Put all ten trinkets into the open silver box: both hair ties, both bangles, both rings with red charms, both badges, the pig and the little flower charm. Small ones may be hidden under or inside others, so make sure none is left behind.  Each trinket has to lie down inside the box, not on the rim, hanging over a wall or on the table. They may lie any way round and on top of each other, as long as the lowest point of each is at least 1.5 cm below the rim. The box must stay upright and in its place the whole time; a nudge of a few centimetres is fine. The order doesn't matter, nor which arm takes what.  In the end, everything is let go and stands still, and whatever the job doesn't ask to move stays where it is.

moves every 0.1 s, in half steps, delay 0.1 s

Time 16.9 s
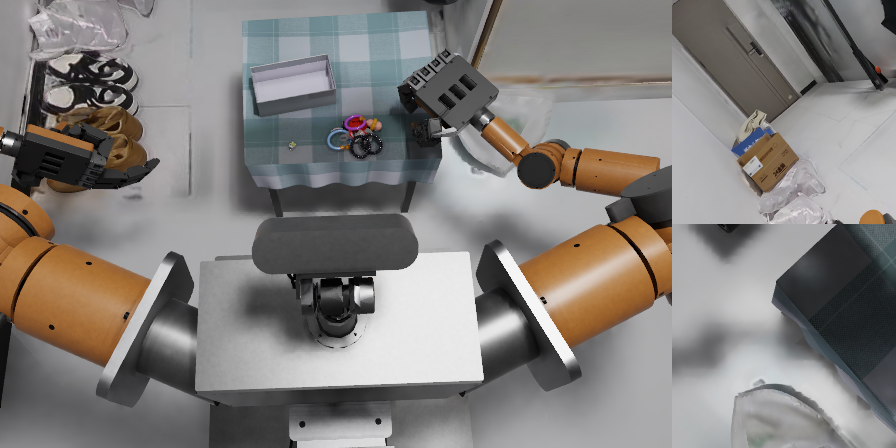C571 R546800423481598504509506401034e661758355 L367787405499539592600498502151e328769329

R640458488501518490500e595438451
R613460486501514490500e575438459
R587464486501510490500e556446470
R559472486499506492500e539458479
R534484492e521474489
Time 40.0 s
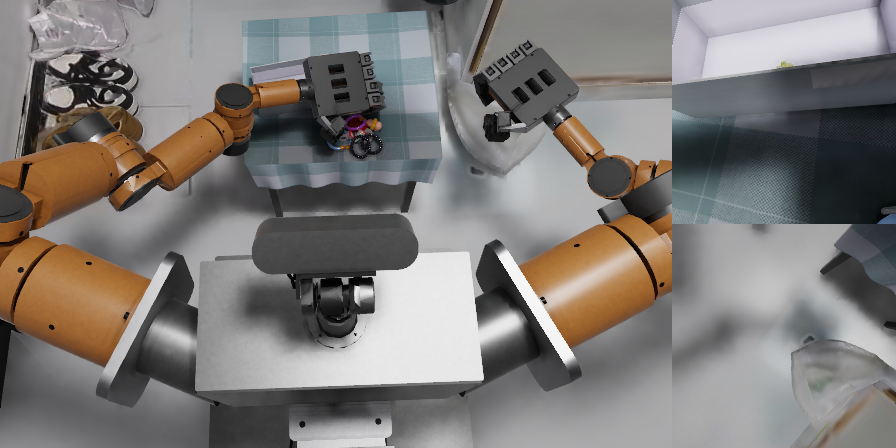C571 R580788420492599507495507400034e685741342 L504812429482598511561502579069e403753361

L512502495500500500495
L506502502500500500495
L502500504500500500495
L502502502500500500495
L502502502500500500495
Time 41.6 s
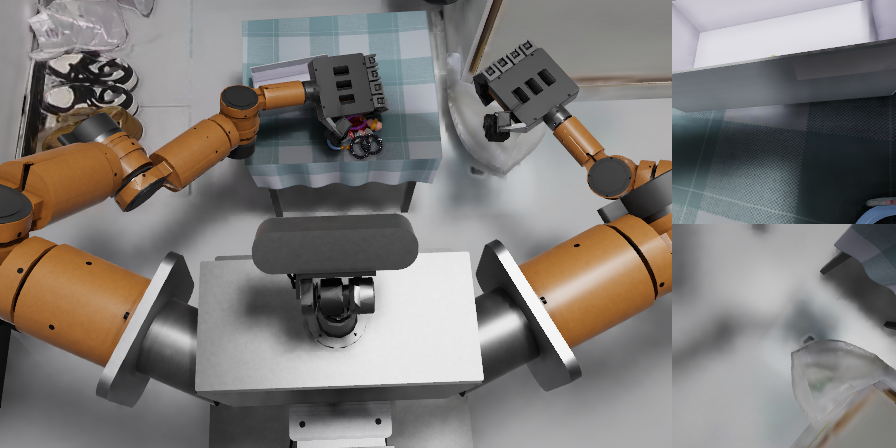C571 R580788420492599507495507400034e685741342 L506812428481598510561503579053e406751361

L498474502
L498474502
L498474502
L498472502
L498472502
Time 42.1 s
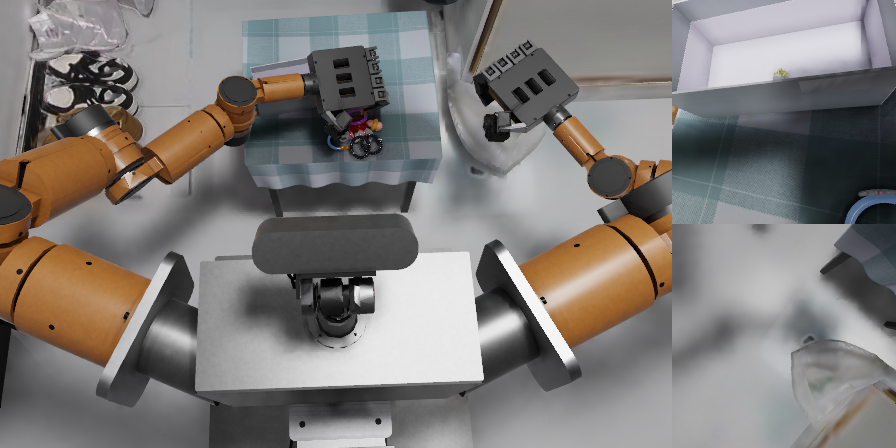C571 R580788420492599507495507400034e685741342 L506805428482598510561503579053e401751364

L498472502
L500472502
L500480502
L498480502
L498474502
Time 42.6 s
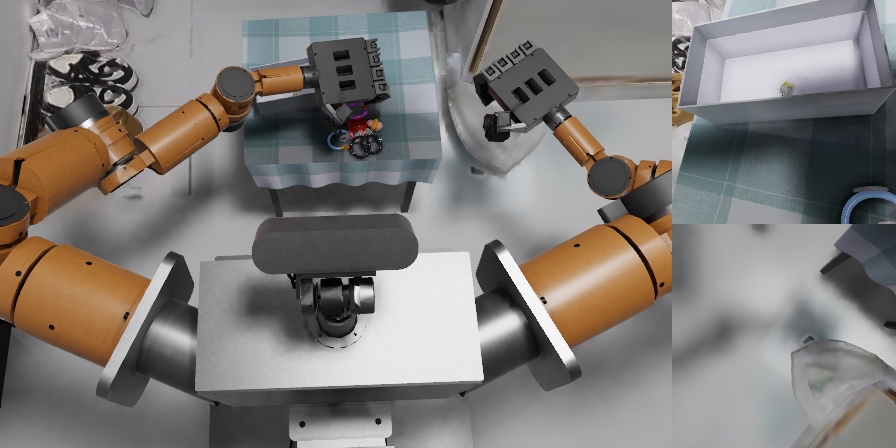C571 R580788420492599507495507400034e685741342 L506798428482598510561503579053e398748368

L500472502
L500472502
L498472502e485476521
L498472502e485474521
L500480502
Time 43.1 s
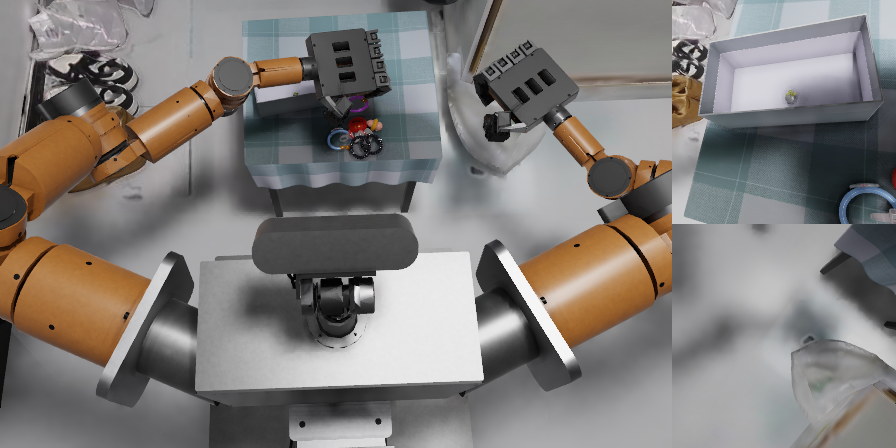C571 R580788420492599507495507400034e685741342 L506791428482598510561503579053e394744372

L500478502
L500474502
L498474502
L498486502
L500496502
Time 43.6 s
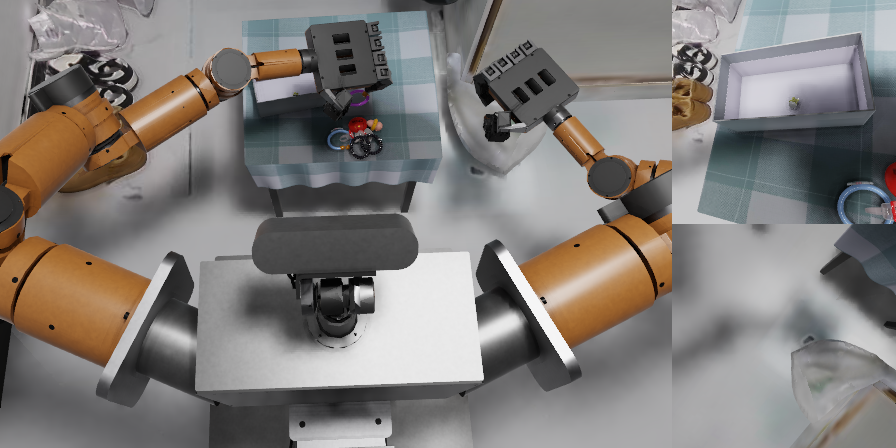C571 R580788420492599507495507400034e685741342 L506785428481598510561503579053e393739375

hold
hold
L494502504502500502500e498500500
L483508513504504506500e496502500
L468514524509508509500e494504500
L454520533511512511500e490508501
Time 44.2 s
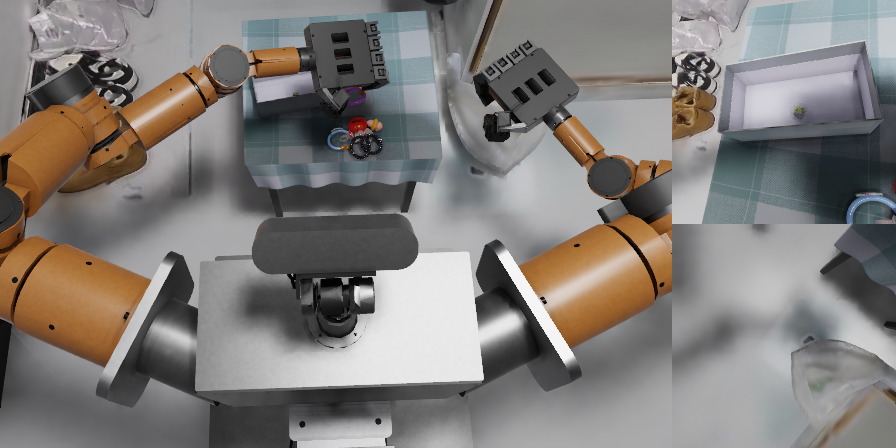C571 R580788420492599507495507400034e685741342 L503786430479597514563503577053e392739375

L443524540513514513500e488508501
L435526543513516513500e484508501
L429526543515520511500e484510501
L427522541517522509500e482510501
L428520537517524507500e482508501
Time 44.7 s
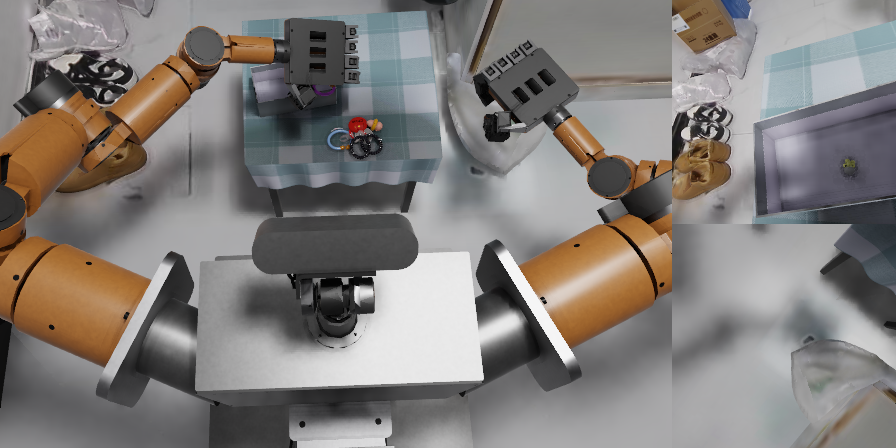C571 R580788420492599507495507400034e685741342 L487792441472590533576500565053e389741376

L434516531514524505500e484506503
L442510524514520503500e484506503
L451506519514518499500e484508501
L459504515512516497500e490504501
L471502510508512497500e494502502
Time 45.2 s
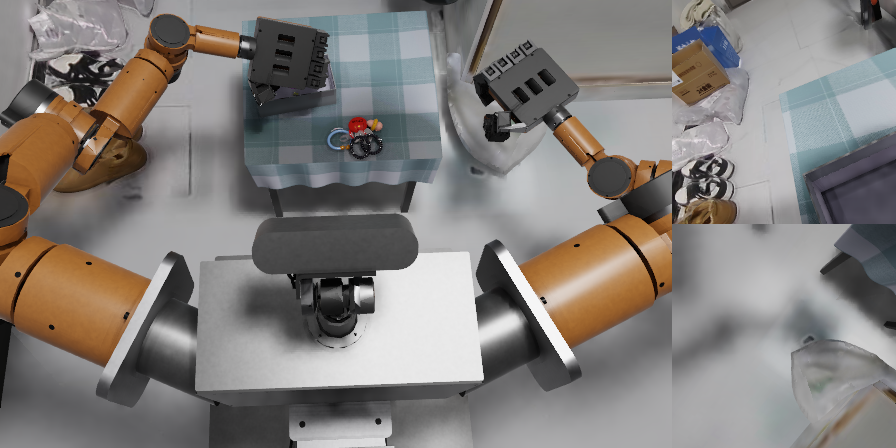C571 R580788420492599507495507400034e685741342 L471795448478583552588494547053e384743376

L482500507504506500500e498498502
L492500503e500498502
hold
hold
hold
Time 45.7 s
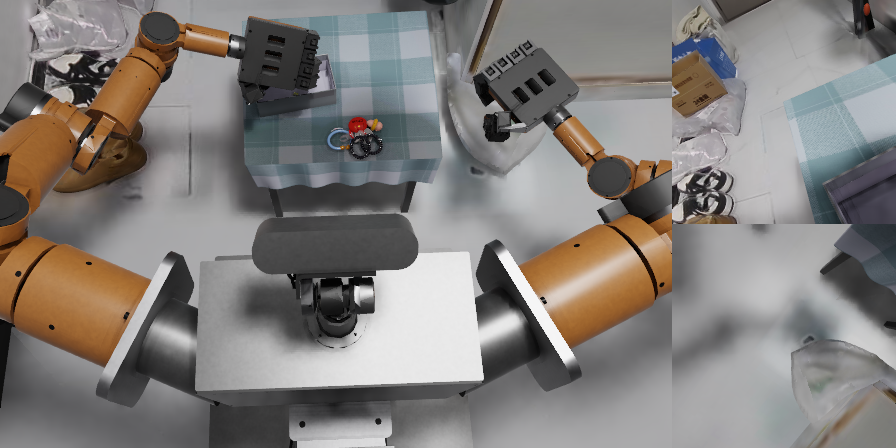C571 R580788420492599507495507400034e685741342 L468795449481582555590492543053e383744376

hold
L500512500
L502524500
L502516500
L500516500
L500524500
L502522498
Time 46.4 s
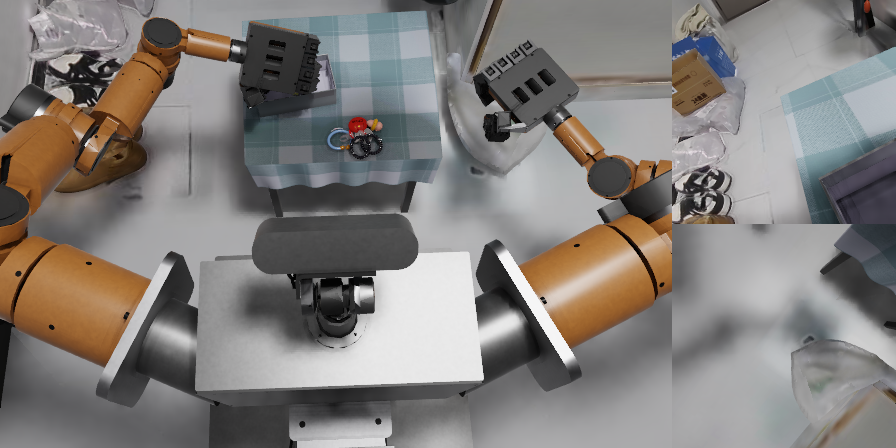C571 R580788420492599507495507400034e685741342 L468800449481581555590492543053e385744376

L502516498
L500508500500500500511
L500502500500500500511
hold
hold
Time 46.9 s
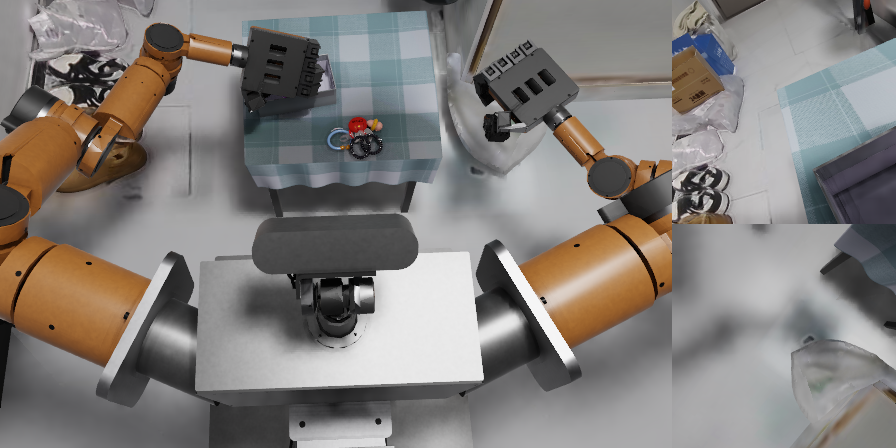C571 R580788420492599507495507400034e685741342 L468803449481581555590492543064e386745375

hold
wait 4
L500488500
L500476500
L498472500
L498472500
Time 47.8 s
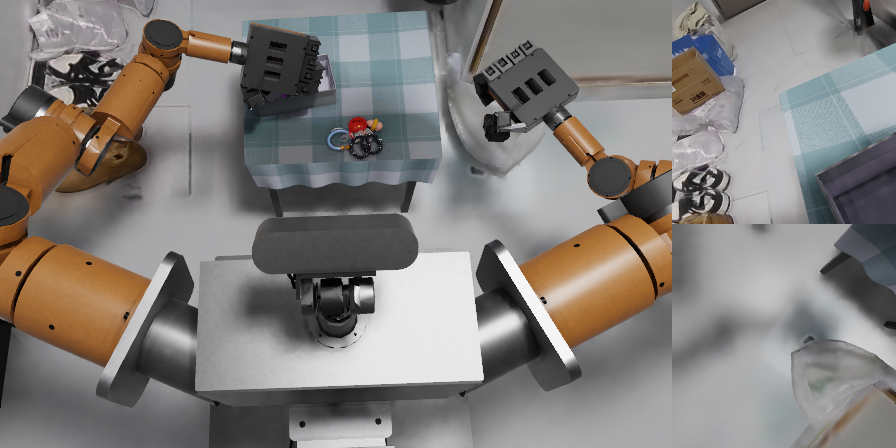C571 R580788420492599507495507400034e685741342 L468800449481582555590492543064e385744376

L500474502
L500474502
L500474500500500500495
L498474500500500500495
L498484502500502500495
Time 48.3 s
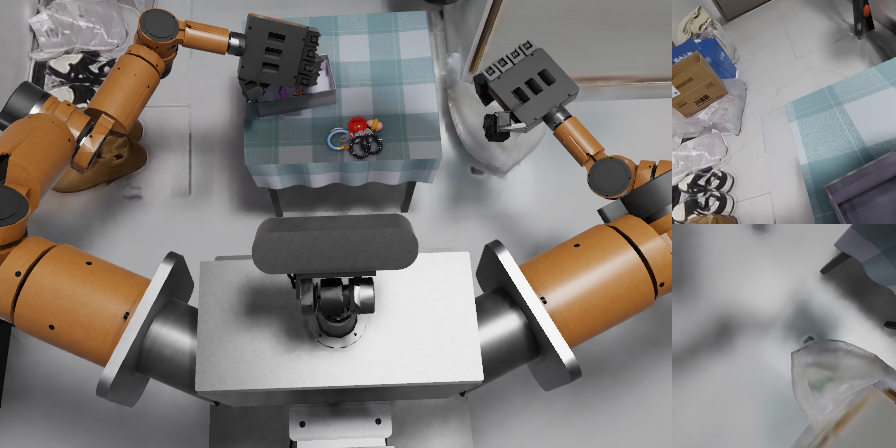C571 R580788420492599507495507400034e685741342 L468792449481582554590492544058e383743377

L500496502500502500495
L500500500500500500495
L500500500500500500495
L500500500500500500495
L500500500500500500495
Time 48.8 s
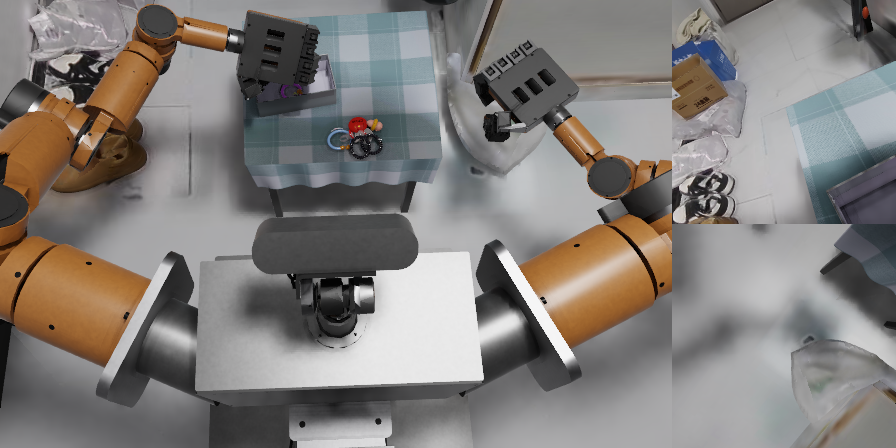C571 R580788420492599507495507400034e685741342 L468791449481582555590492543046e383742377

L500500500500500500495
L500500500500500500495
hold
hold
hold
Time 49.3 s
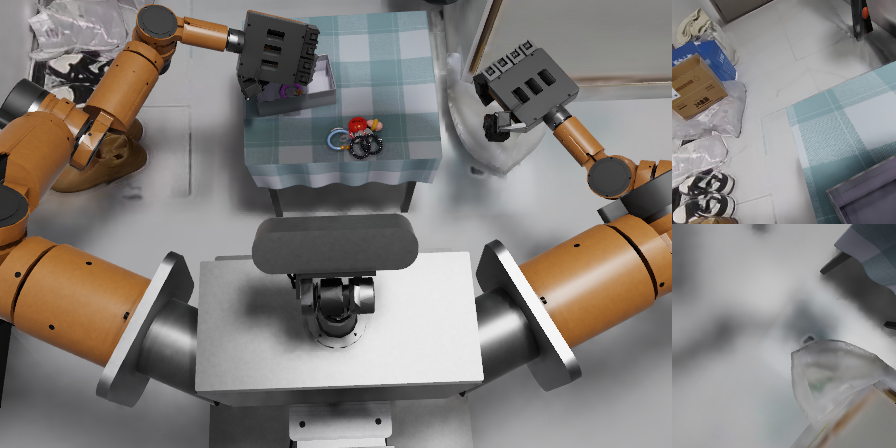C571 R580788420492599507495507400034e685741342 L468791449481582555590492543036e383742377

hold
L502500500e498502498
L506502500500496500500e500502498
L512504499498494500500e500504498
L520506497498492502500e506500498
L526506496498490502500e506500498
L532506494496488500500e508500497
L537506491496486498500e510498497
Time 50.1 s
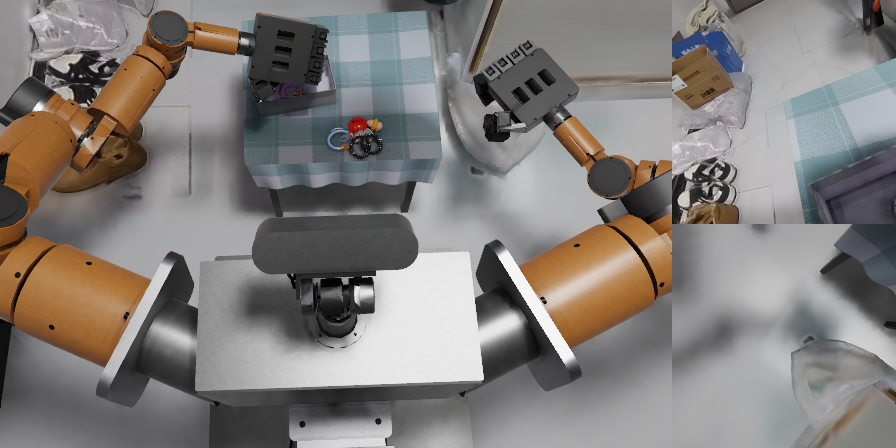C571 R580788420492599507495507400034e685741342 L473792449476583551586494550036e383743376

L541508489496484498500e510498497
L543508487494482498500e512498497
L545506483496482498500e512498497
L549506479496480496500e512496497
L551506476494480494500e512496497
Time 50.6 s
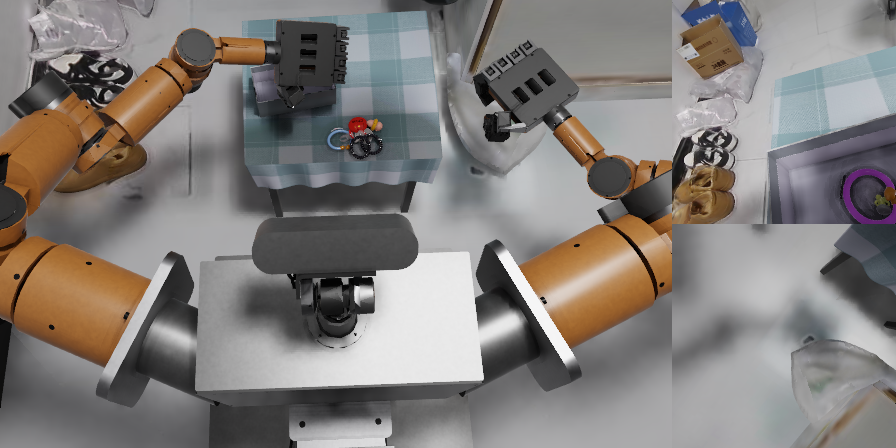C571 R580788420492599507495507400034e685741342 L484794446470586542576495565036e386742376

L548504475493480492500e514496497
L548502471495480490500e510496497
L546504467495480490500e510494499
L544502465493478488500e512492499
L542500465495478486500e512492499
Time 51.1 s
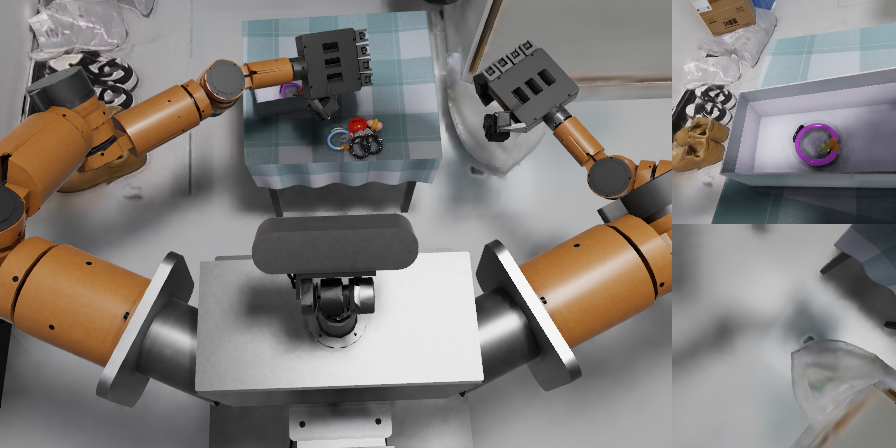C571 R580788420492599507495507400034e685741342 L497796438470591529560493580036e389741375

L538500463497480486500e510492499
L532500464495482484500e510490501
L528500464495482484500e510492499
L522498468499484484500e510492501
L518498467497484482500e508490501
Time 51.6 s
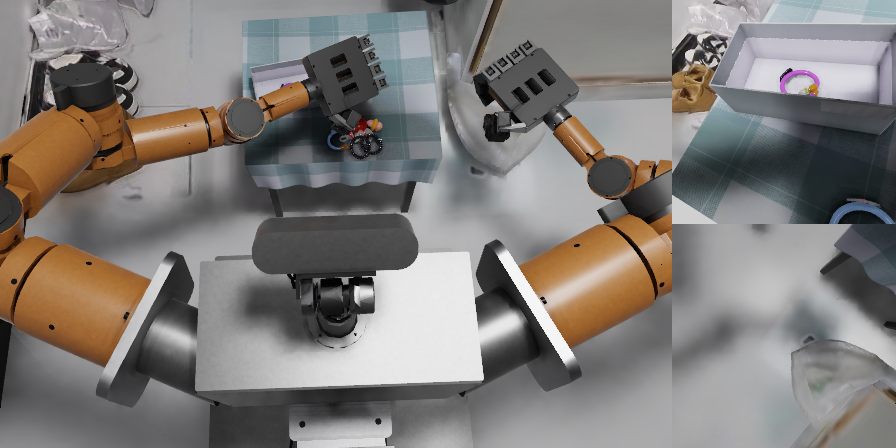C571 R580788420492599507495507400034e685741342 L506795429480596520541490591036e392739375

L512494473499486484500e510488503
L510494473499488484500e510488503
L506492478501488484500e510490501
L503492480501488484500e510490501
L501492484501490486500e508488503
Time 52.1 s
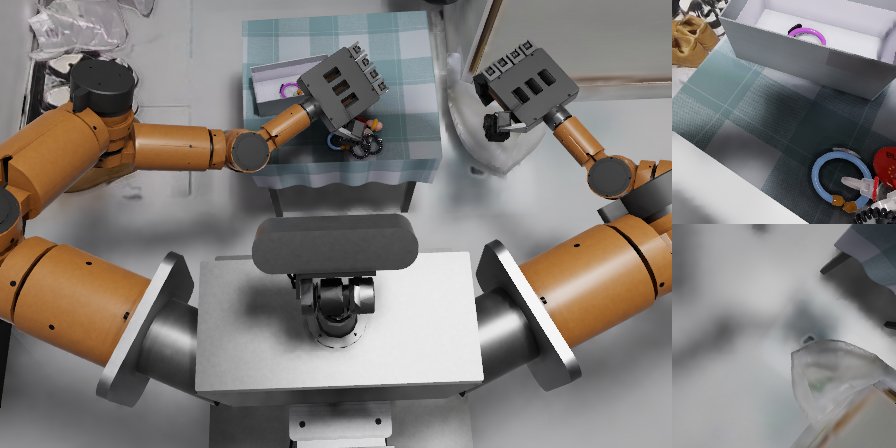C571 R580788420492599507495507400034e685741342 L508794422494598517526486595036e394736376

L499490486501494488500e506490504
L497490488501494488500e504492504
L495492492501494490500e506492502
L498494494501496492500e506494502
L498494496e504496502
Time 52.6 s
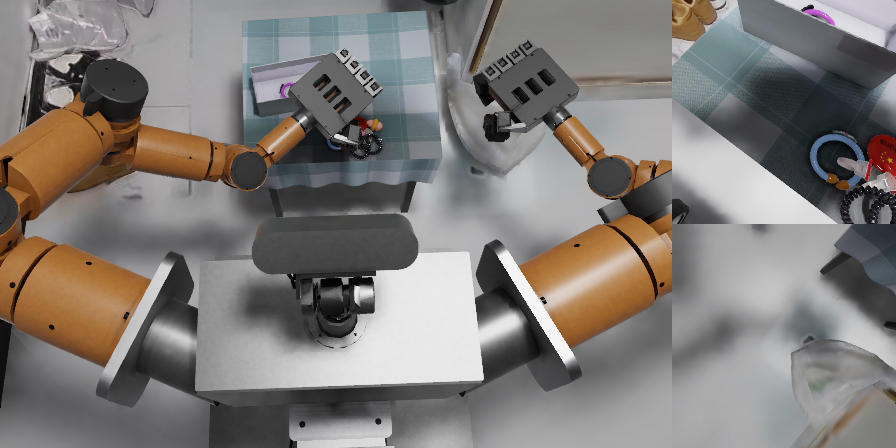C571 R580788420492599507495507400034e685741342 L508791419504598517518482597036e396734376

L498496496502500498500e502498500
Le502500500
hold
hold
hold
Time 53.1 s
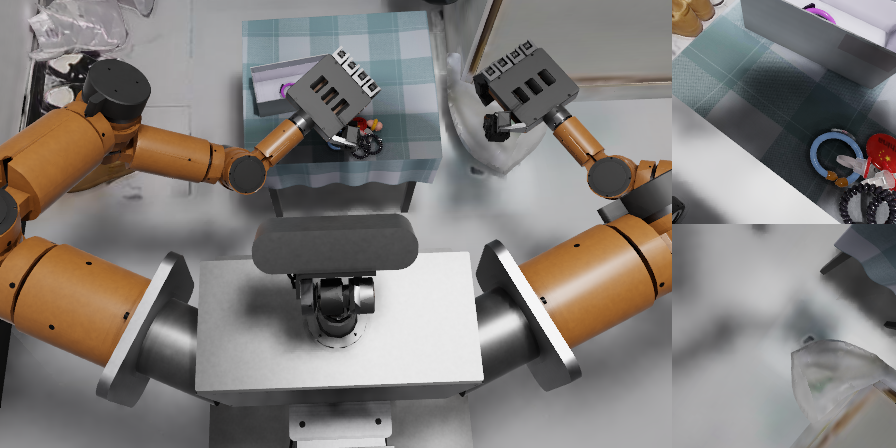C571 R580788420492599507495507400034e685741342 L507790419506598518517481597036e396733376

hold
L498512502
L496524502
L494522500
L494522498e491526489
L494526500e489532487
L490528503
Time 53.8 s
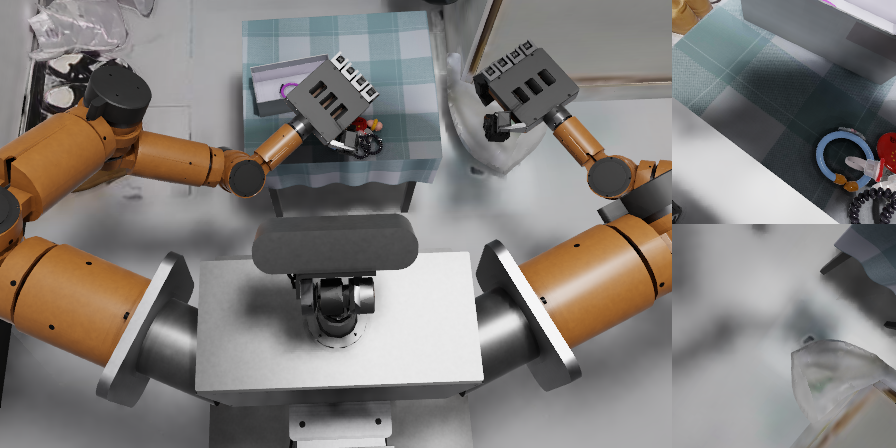C571 R580788420492599507495507400034e685741342 L506796419506598518517481597036e395737375

L492528501
L492528501
L494522500
L494524500
L494526500
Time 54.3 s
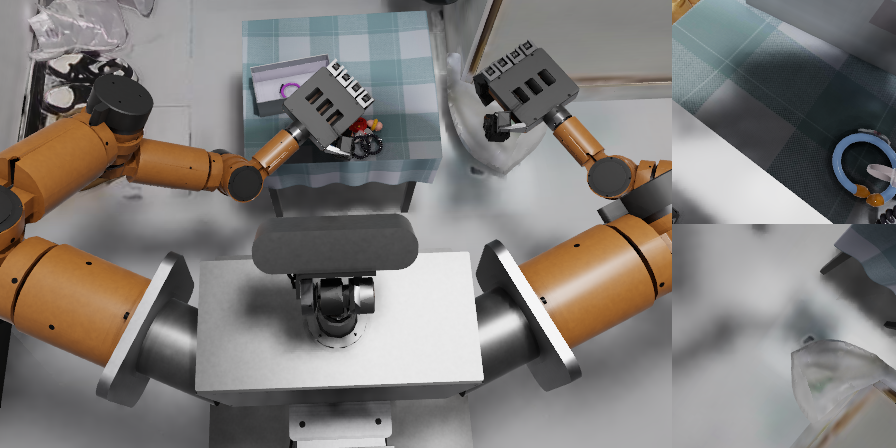C571 R580788420492599507495507400034e685741342 L504802419506598518517481597036e395741373

L494528500e499522486
L496528500e499524484
L496520500
L498520500
L500526500
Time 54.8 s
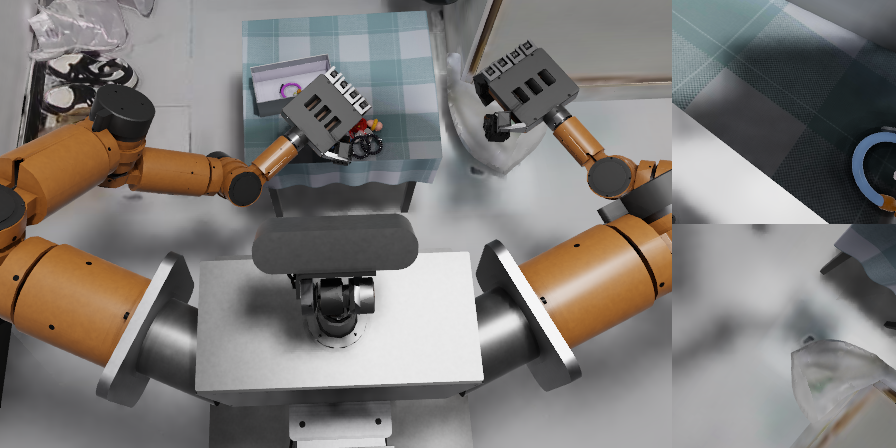C571 R580788420492599507495507400034e685741342 L503809419506598518517481597036e395745370

L500522500
L500516500
L500510502500500500495
L500504504500500500495
L500504504500500500495
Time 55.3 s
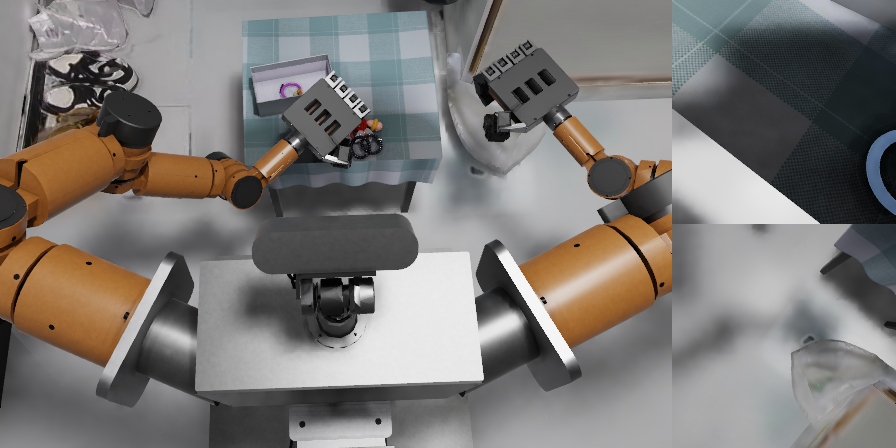C571 R580788420492599507495507400034e685741342 L503813420506598518517481597031e397747368

L500506504500500500495
L500504502500500500495
L500502500500500500495
L500502500500500500495e496510494
L500500500500500500495e496510494
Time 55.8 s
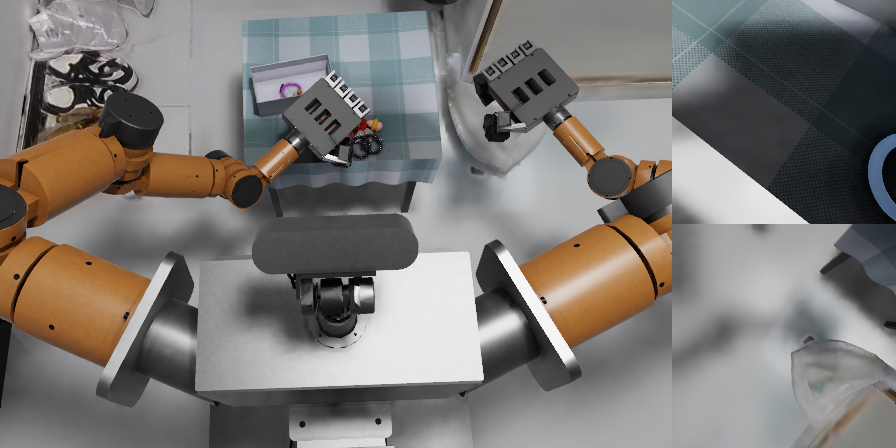C571 R580788420492599507495507400034e685741342 L504814420506598518517481597019e397747367

L498500502500498500495
L500500500500500500495
hold
hold
hold
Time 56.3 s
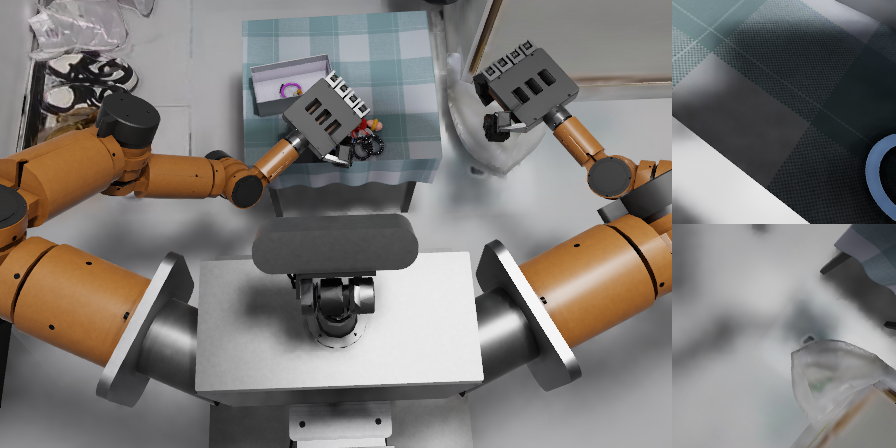C571 R580788420492599507495507400034e685741342 L503814420506598518517481597008e397748367

hold
hold
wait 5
L500488500
L500476500
L500480502
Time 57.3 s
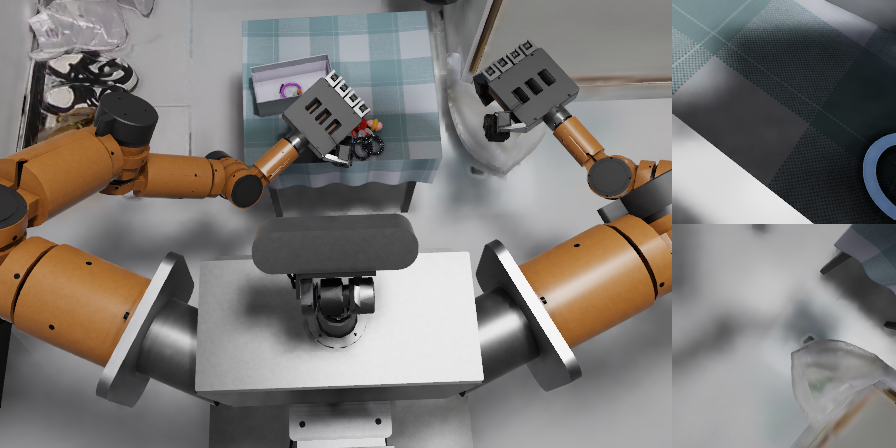C571 R580788420492599507495507400034e685741342 L503812420506598518517481597007e396747368

L500480500
L500474500
L500472502
L500472502
L500478500
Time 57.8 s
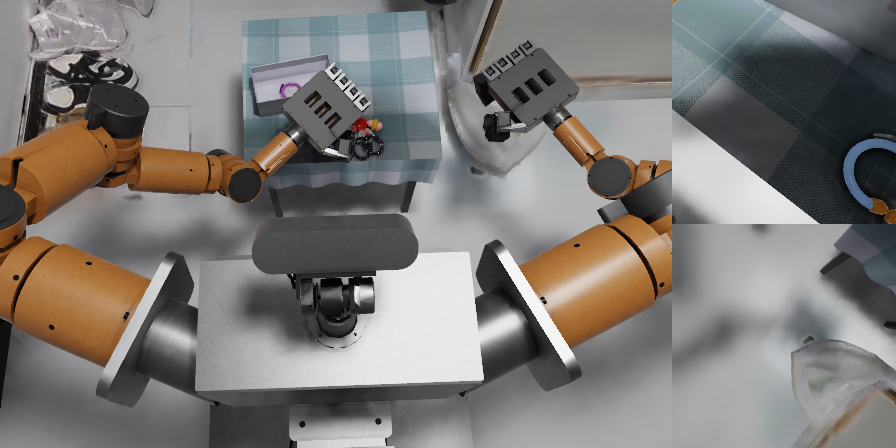C571 R580788420492599507495507400034e685741342 L503806420506598518517481597007e393745370

L500478500
L500474500
L500478500
L500490502
L500498502e498508496
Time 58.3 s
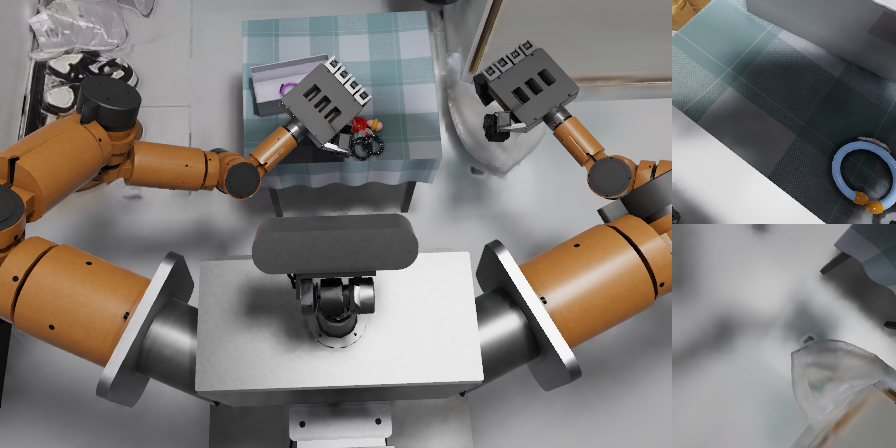C571 R580788420492599507495507400034e685741342 L503800420506598518517481597007e391743372

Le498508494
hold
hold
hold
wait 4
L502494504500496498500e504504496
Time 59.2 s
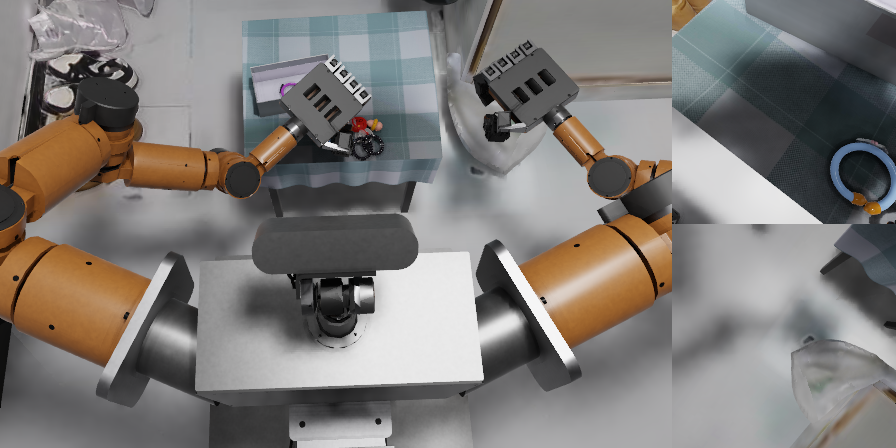C571 R580788420492599507495507400034e685741342 L503800420506598518517481597007e391744371

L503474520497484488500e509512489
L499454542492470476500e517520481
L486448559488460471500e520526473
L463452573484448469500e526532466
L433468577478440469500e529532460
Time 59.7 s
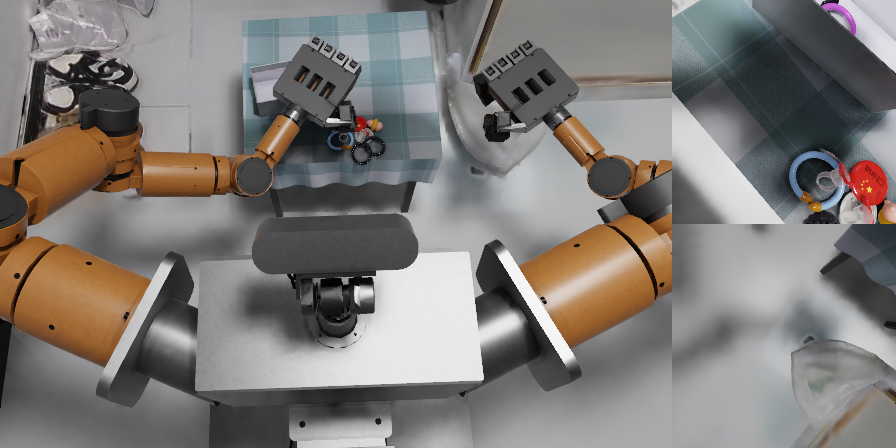C571 R580788420492599507495507400034e685741342 L501790432520597515488487598007e395749367

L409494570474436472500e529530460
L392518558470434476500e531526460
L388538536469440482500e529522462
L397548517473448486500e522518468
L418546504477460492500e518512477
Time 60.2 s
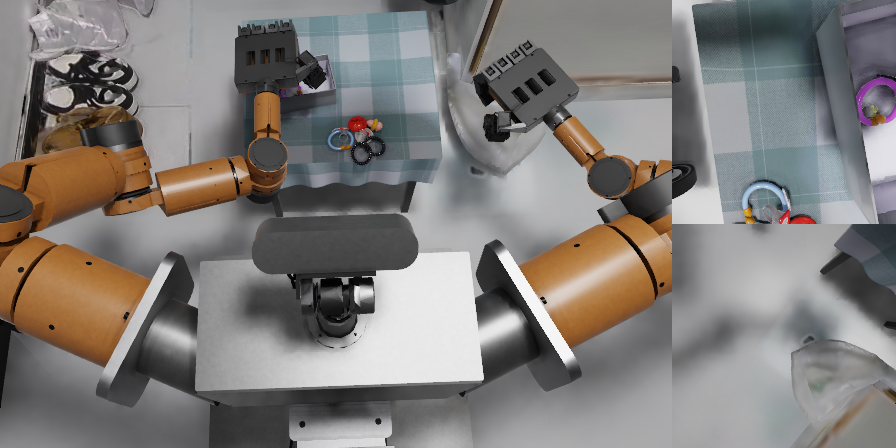C571 R580788420492599507495507400034e685741342 L474792447534594508435517574007e402756357

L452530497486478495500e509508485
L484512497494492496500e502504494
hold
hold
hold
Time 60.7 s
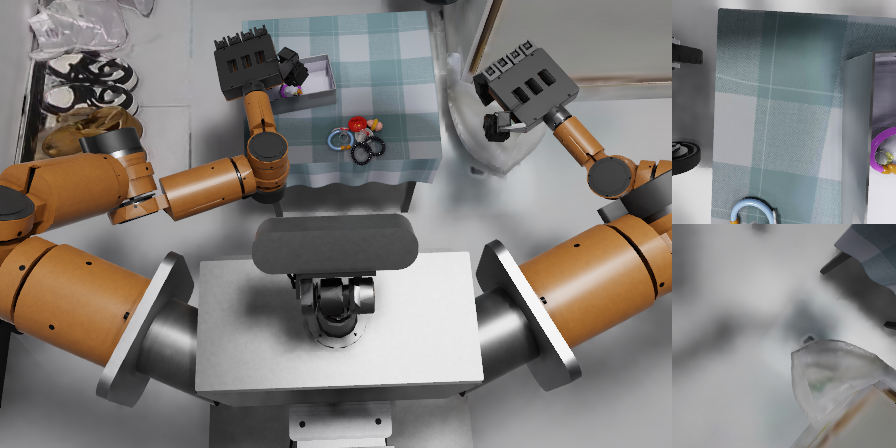C571 R580788420492599507495507400034e685741342 L465798447536593504426526562007e404757354

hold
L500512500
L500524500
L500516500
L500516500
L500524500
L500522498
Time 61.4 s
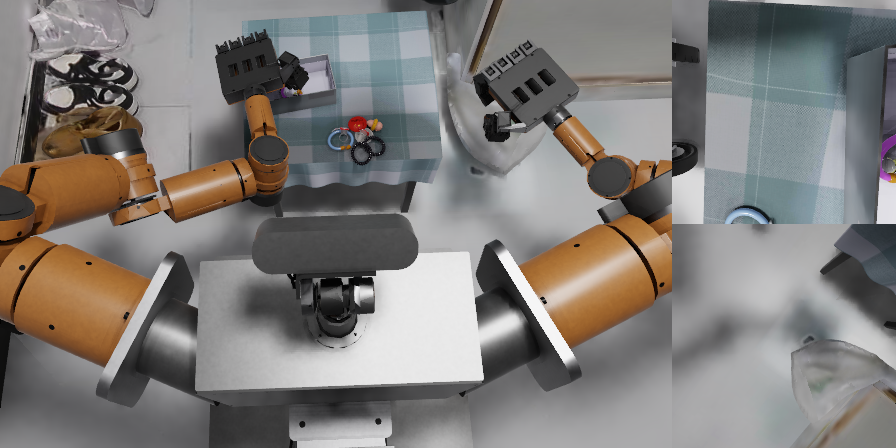C571 R580788420492599507495507400034e685741342 L465802447536593504426526562007e405757353

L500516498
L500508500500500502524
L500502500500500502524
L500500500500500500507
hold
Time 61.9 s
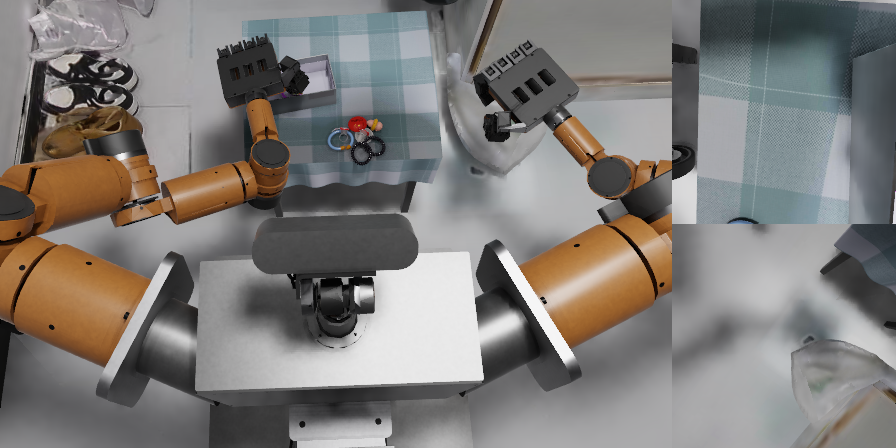C571 R580788420492599507495507400034e685741342 L465805447536593504426525562031e406757353

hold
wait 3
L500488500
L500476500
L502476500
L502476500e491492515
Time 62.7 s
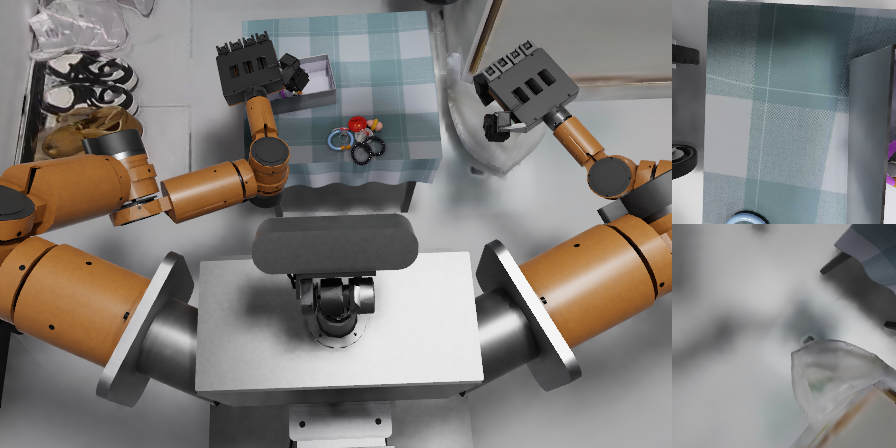C571 R580788420492599507495507400034e685741342 L465802447535593504426525562030e405757353

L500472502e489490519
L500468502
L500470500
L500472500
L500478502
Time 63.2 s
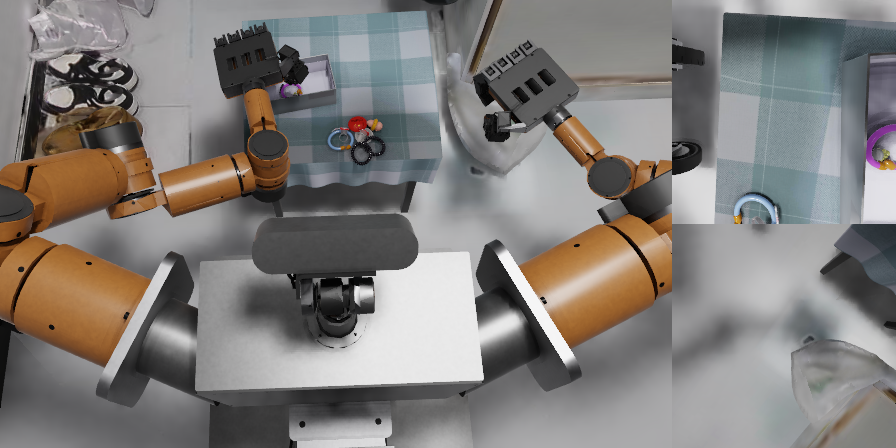C571 R580788420492599507495507400034e685741342 L465795446535593504426525562030e404756356

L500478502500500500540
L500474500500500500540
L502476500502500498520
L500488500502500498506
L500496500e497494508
